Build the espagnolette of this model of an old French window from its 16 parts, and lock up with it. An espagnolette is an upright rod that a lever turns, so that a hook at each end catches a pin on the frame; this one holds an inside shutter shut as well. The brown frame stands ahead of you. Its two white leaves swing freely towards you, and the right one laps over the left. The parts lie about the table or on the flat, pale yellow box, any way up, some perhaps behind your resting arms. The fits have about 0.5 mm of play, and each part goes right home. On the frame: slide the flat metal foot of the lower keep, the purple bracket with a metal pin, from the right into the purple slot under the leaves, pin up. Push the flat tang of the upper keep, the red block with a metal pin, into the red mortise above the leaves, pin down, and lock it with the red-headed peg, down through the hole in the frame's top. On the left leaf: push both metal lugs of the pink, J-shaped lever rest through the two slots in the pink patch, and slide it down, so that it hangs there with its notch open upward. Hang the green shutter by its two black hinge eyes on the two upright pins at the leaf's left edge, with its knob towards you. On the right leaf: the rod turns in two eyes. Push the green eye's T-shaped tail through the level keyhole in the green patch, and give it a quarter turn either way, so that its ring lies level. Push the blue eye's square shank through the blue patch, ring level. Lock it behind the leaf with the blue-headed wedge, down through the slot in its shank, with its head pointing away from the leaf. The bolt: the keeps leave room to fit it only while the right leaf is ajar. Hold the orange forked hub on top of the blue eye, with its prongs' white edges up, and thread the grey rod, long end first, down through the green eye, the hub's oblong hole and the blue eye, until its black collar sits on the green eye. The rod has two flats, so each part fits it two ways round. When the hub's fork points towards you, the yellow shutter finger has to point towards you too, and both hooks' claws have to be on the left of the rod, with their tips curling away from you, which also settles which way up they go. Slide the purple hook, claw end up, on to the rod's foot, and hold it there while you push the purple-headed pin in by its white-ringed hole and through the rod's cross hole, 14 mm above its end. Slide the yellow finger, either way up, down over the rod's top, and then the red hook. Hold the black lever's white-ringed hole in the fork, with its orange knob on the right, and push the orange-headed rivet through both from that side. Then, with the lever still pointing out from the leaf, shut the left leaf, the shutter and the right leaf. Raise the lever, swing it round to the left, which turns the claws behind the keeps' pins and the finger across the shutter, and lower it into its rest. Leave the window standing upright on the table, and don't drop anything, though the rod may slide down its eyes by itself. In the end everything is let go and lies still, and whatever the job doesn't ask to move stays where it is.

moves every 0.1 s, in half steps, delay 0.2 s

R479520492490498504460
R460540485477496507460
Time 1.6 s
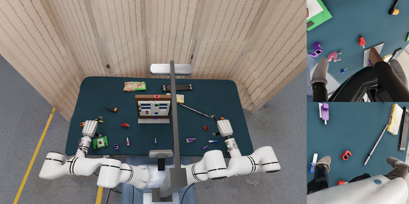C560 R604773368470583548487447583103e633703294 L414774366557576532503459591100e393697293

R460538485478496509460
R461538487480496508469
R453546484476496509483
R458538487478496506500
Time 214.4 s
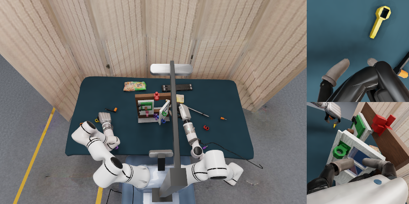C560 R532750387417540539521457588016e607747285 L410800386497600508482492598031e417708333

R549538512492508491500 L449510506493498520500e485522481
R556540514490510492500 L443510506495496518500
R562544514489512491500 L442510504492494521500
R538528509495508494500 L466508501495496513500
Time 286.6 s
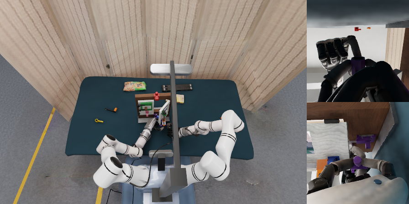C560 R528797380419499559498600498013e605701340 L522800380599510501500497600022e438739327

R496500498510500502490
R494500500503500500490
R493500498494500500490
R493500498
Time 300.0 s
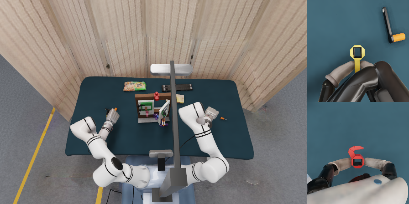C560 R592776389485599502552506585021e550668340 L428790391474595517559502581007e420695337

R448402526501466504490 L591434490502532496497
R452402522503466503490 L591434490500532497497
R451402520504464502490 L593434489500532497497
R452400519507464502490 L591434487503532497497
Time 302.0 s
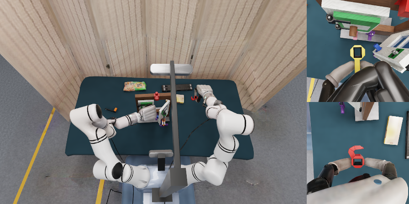C560 R571733398483599500501500600021e574636311 L496745378499596529598496517007e440652329

L541472498503508500497
L541474498506508500497
L544476495506508500497
L551472491506510500497
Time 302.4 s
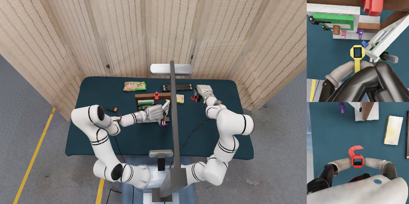C560 R571733398483599500501500600021e574636311 L506739377501595531599496510007e444649327

L540478493504508502497
L527482497503506500497
L523490501
L523496501503502500497
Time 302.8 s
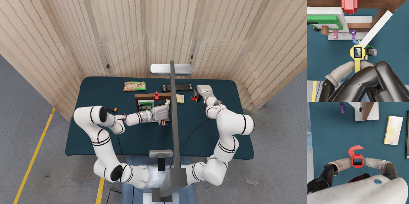C560 R571733398483599500501500600021e574636311 L514735375502594533600496504007e447647325

L523498498503504500498
L518500499
L516498499501502501498
L516498499
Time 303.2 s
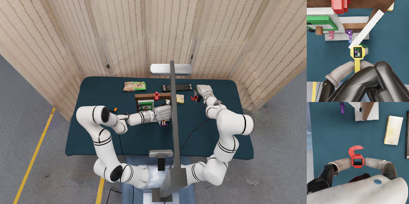C560 R571733398483599500501500600021e574636311 L518735375502594534600496502007e449647326

L517498501501504501498
L515498502
L511496501
L506496500
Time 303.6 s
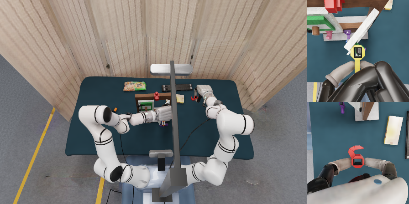C560 R571733398483599500501500600021e574636311 L520735375502594534600498501007e451647326

L503496500
L503496500
L503496500
L503496503
L503496503
L503496503
L503496500
L503496500
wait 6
L501502501501500499498
L503506503503502497498
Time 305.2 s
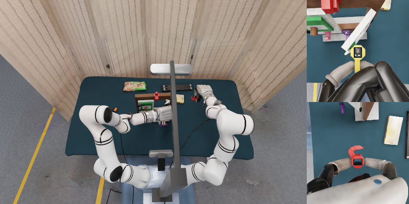C560 R571733398483599500501500600021e574636311 L521735375502594535600498500007e451647326

L501508501
L501506501
L501504501
L499504501
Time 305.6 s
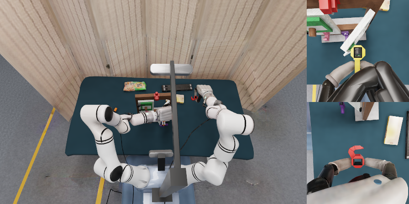C560 R571733398483599500501500600021e574636311 L521736375503593536600497499007e452648328

L499504501
L499504501
L499506501
L499506501
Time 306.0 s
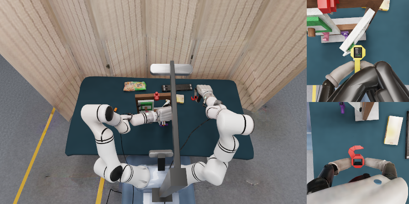C560 R571733398483599500501500600021e574636311 L522737375503593536600497499007e452649328

L499506501
L499504501
L499506501
L499508501
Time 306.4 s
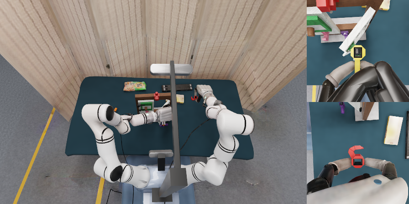C560 R571733398483599500501500600021e574636311 L522738375503593536600497499007e452649329

L499510501
L500512503
L500512503
L500514500
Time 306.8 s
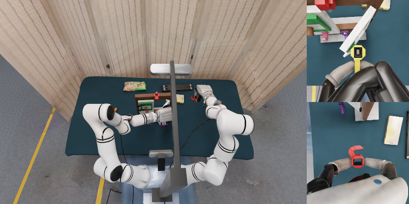C560 R571733398483599500501500600021e574636311 L522739375503593536600497499007e453650330

L500510500
L500510500
L499512501
L499510501
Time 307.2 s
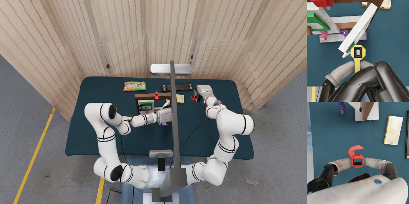C560 R571733398483599500501500600021e574636311 L522741375503593536600497499007e453652332

L499510501
L499512501
L499510501
L500510500
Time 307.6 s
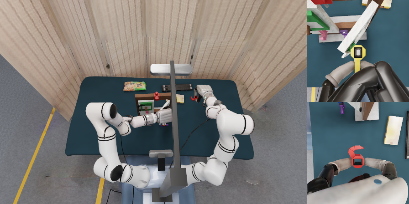C560 R571733398483599500501500600021e574636311 L522743375503593536600497499007e454654333

L501512501
L499510501
L499510501
L499510501
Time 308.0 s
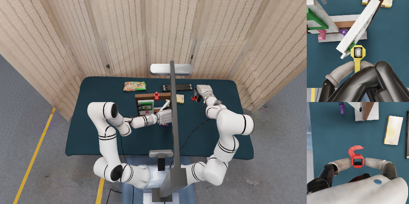C560 R571733398483599500501500600021e574636311 L522745375503593536600497499007e454656335

L500512500
L501510501
L499508501
L499506501
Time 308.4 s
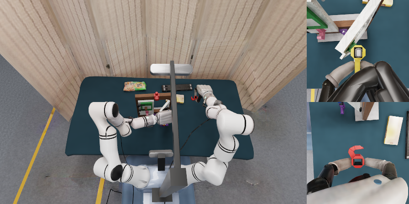C560 R571733398483599500501500600021e574636311 L522747375503593536600497499007e455657336

L499506501
L500506500
L499504501
L499504501
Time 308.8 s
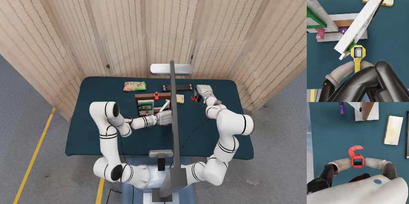C560 R571733398483599500501500600021e574636311 L522748375503593536600497499007e455658337

L501504501
L501504501
hold
hold
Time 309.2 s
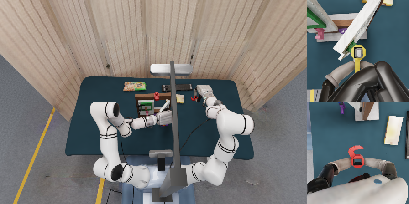C560 R571733398483599500501500600021e574636311 L522749375504593536600497499007e455659338

L497504500
L497504500
hold
hold
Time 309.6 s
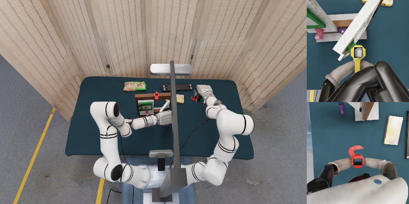C560 R571733398483599500501500600021e574636311 L522749375504593536600496499007e455659338

hold
L500500500
hold
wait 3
L500500500500500500522
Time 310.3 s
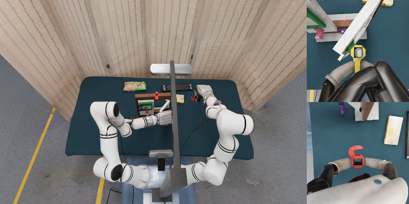C560 R571733398483599500501500600021e574636311 L522749375504593536600496499007e455659338

L500500500500500500522
L500500500500500500513
hold
hold
hold
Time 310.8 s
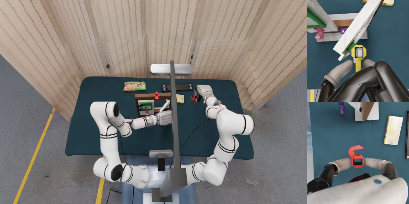C560 R571733398483599500501500600021e574636311 L522749375503593536600497499018e455658337

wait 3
L500486494
L499472490
R472496490 L499468490
R444492478 L499472490
R433492477500496500490 L498476491
R436492477 L482480495499498499500
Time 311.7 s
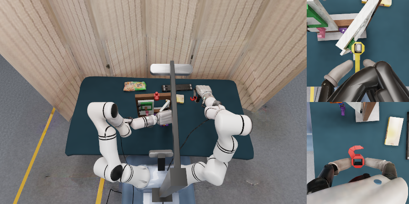C560 R568733397483599499501501600021e571636310 L522744373504593536600496499018e454655334

R436494474 L466482496496496498500
R436494474499498499490 L459486497496496498500
R437494476 L449496503496494498500
R436496474 L436508507493490498500
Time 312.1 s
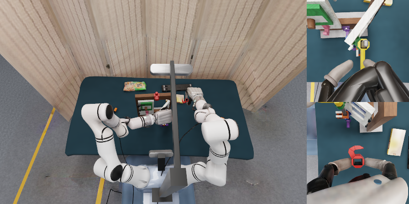C560 R553731391483599499499501600021e556635303 L517740371505594534600495501018e449651330

R439498474499498499490 L434512508493488498500
R439500474 L436518510492488500500
R436500477501496499490 L433524515490486498500
R436500477 L431524519493484498500
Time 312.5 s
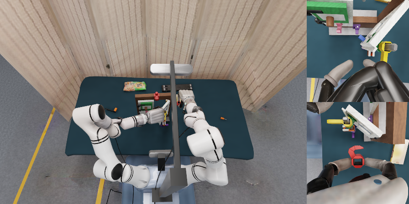C560 R541731387483599498499502600021e546637297 L506742372504596529600494508018e442651329

R443504482 L432528521492484500500
R448508485 L435530521492484500500
R451510485 L435532524493484501500
R457504488498506507490 L438536521492484500500
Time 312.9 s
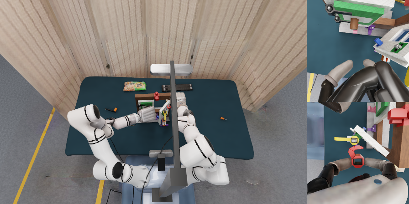C560 R530732383486599498494501600021e538640291 L493747376502597523598493519018e437654329

R464504490498506507490 L438538524493482501500
R471504492500506508490 L439538523493482501500
R487502498 L441538524492482500500
R494500500 L439540525493482501500
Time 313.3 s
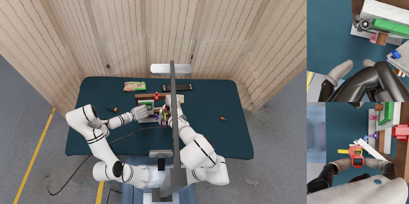C560 R523733380484599497496502600021e539639291 L481754381500598518595495530018e433658331

Re527488521 L444538524494482500500
Re536486527 L446540524494480500500
L443542527494480500500
L449538524494482500500
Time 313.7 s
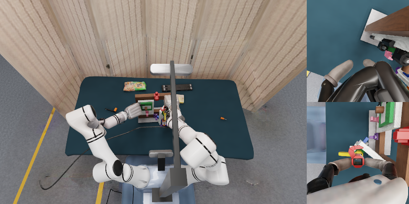C560 R522733380484599498496502600021e541639292 L470761386498599513590496543018e431663334

L451538526496482501500
Re527492524 L450542529496480501500
Re535490530 L456538523496482501500
L458540525496484501500
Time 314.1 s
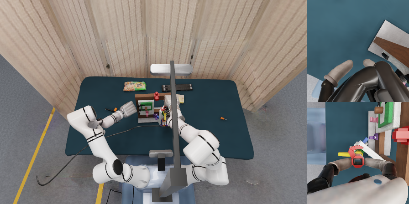C560 R522733380484599498496502600021e543638294 L459769392497599510584498554018e429669336

L453542529496482501500
L449546530496480501500
Re526496522 L450546529497478500500
Re530496527 L452548530497478500500
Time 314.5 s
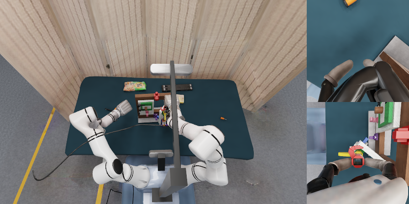C560 R522733380483599498496502600021e548636299 L449778399495600506575500566018e428677339

L452548530494480500500
L452548530496480501500
L450548529499478501500
Re519500518 L453548526497478500500
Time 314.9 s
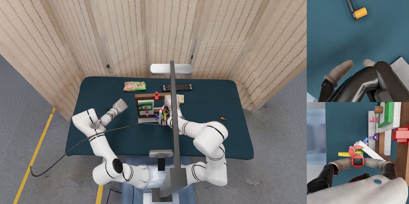C560 R522733380483599498497502600021e551636301 L440785405494600504566501575018e427684341

Re522500521 L452548527497478500500
L452548530499478501500
L458546525499480501500
L472530514497488500500
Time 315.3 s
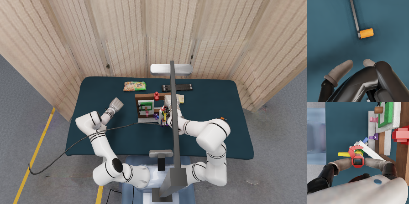C560 R522733380483599498496502600021e554636304 L429795412493600502551502586018e427694342

L477526510497490500500
Re514500512 L474524513499488501500
Re515500513 L477524510500488500500
L483520508500490500500
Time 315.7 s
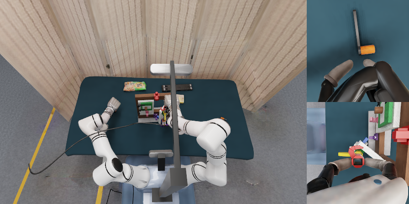C560 R522733380484599498496502600021e554636304 L424801415493600500544503590018e428701342

L486516505500492500500
L488514505
L487512504499496501500
L489512502499496501500
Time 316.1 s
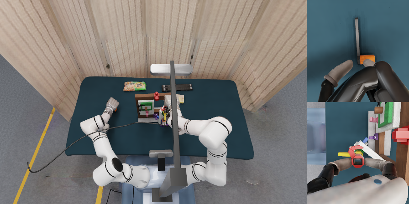C560 R522733380483599498496502600021e555636306 L421804417493600501539502592018e429705342

L490510504500494500500
Re509500510 L490510504
Re509500510 L491508502497496500500
L494506500
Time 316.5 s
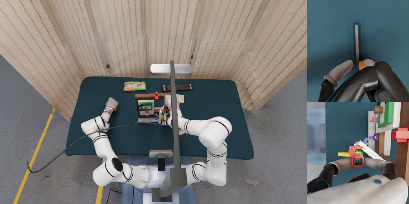C560 R522733380483599498496502600021e556636306 L419805418493600500536502593018e429706341

hold
hold
hold
R501502499503506500490
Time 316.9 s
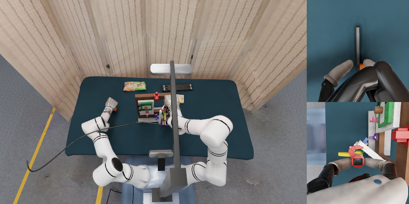C560 R522733380483599498496502600021e556636307 L418806418493600499535503594018e429707341

R503506500503514500490
R500508497501512499490
R497506497500510500490
R497504497
R499504499e501504510
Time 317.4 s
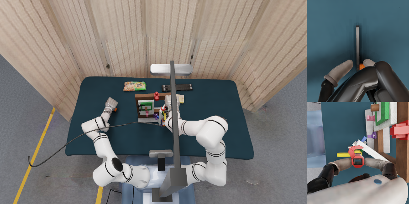C560 R523734380483599501505500600021e553637307 L418806418493600499535504594018e429707341

R499504499e504502510
R500506500
R501506499
R501506499
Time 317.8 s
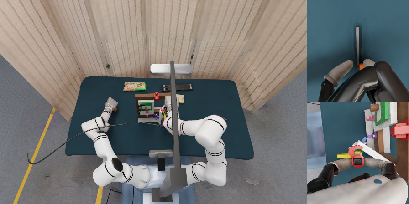C560 R522735380483599501506500600021e552637308 L418806418493600499535504594019e429707341

R501506499
R501508499
R501508499
R501510499
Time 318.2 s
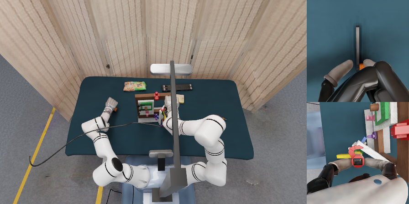C560 R522735380483599501506500600021e552638308 L418806418493600499535504594019e429707341

R501512499
R502514496
R502516496
R501516499
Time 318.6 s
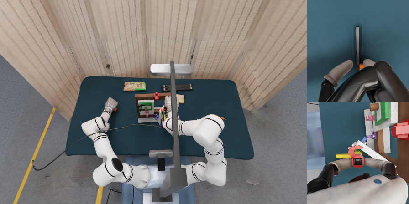C560 R522737380483598501506500600021e551638309 L418806418493600499535504594019e429707341

R501516499
R501514499
R503512497
R502512496
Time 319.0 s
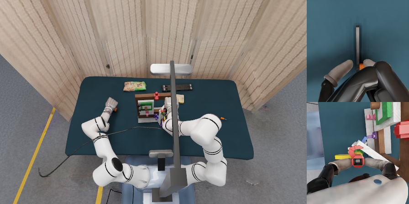C560 R522739381483599501506500600021e549639310 L418806418493600499535504594019e429707341

R500510497
R501510499
R501508499
R501506499
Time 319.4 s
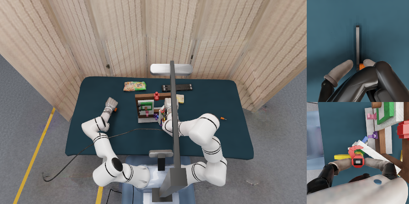C560 R522741380483599501505500600021e548640311 L418806418493600499535504594019e429707341

R501506499
R501506499
R501506499
R501506499
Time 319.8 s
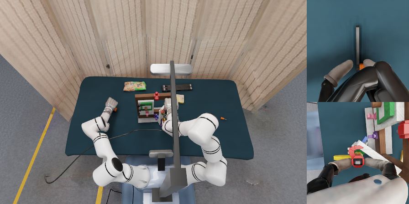C560 R522742380483599501505500600021e547641311 L418806418493600499535504594019e429707341

R503504497
R503502497
hold
hold
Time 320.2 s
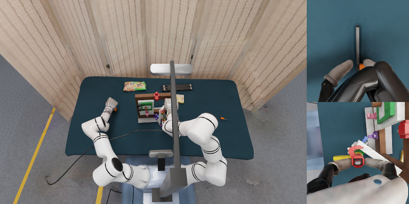C560 R522742380483599501505500600021e547641311 L418806418493600499535504594019e429708341

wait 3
R500502497500500500517 L500520500
R500502497500500500517 L500540500
R499502499500500500513 L499540493
R497500500500500500505 L496526493
R500486500 L496516498500500500492
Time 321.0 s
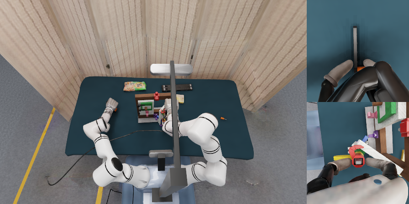C560 R523743380483599501506500600027e548640311 L419811419493600499535503594019e430712340

R501470501 L496516496500500500492
R501458504 L497516494500500500494
R503454503 L497512497
R527470508500504497496 L497506497499500501489
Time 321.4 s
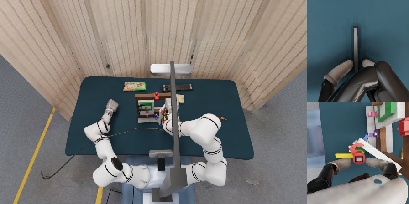C560 R524739380484599500505501600027e550639310 L418814419493600500535503594015e430716339

R550486514498506491500 L497504497499500501491
R563512516494508487500
R560530518494510487500
R559538517494508487500e498516537
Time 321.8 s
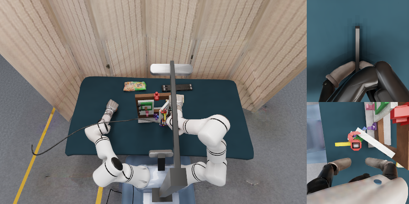C560 R531735381489599499507502600027e555637309 L418815419493600499535503594005e430717339

R559538517495506486500e501518540
R559538520495506486500
R554538518495506486500
R557540518495506486500
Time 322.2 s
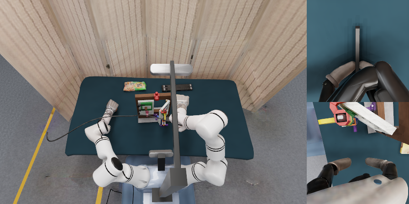C560 R543742385499600495513505599027e555640315 L418815419493600499535503594005e430717339

R559542517495506486500
R560540518494506487500
R557540518494506487500
R559540517495506486500
